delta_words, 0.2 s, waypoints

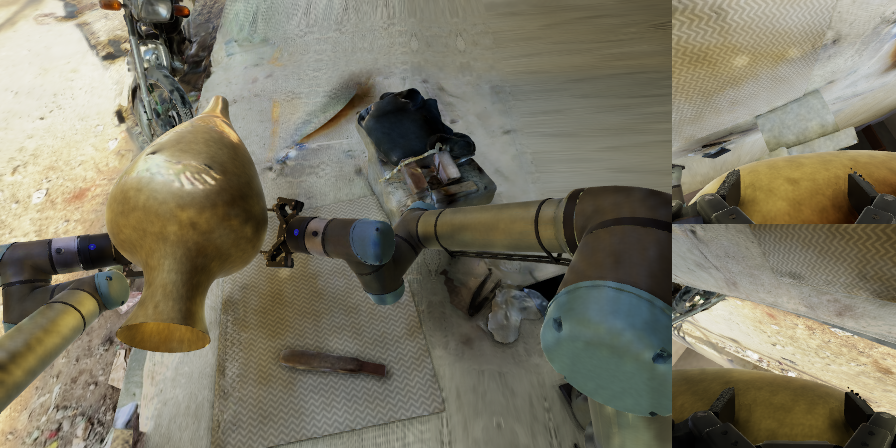R -256 625 459, -83 38 41, -22 46 -86, 88. L -473 626 457, 84 38 37, -21 -40 89, 87. Camera 925, -11 80 59, 99 14 0

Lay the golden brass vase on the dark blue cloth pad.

R right 5 up 14 tipaway 0 close 1 L right 8 up 14 away 2 tipaway 1 close 1
